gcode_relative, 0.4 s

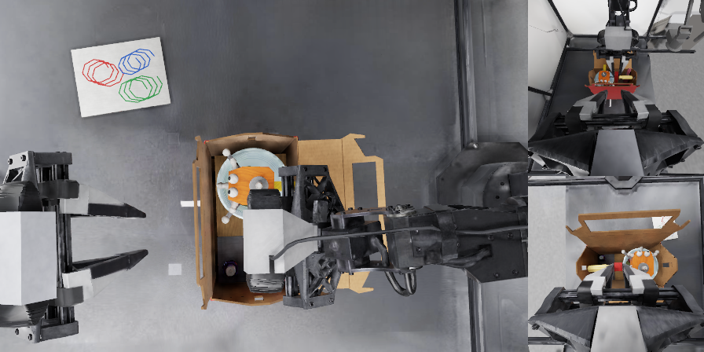R -32 -44 247, -1 56 -83, 100 2 0, 16. L -26 81 377, 4 -76 -65, -100 -4 0, 29. Camera 1 -9 867, 6 -7 -100, -2 -100 7

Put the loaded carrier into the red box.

T1 G91 G1 X0.0 Y0.1 Z-11.5 A0.0 B0.0 C0.0 S0.0
T2 G91 G1 X0.0 Y0.0 Z0.0 A0.0 B0.0 C0.0 S29.9
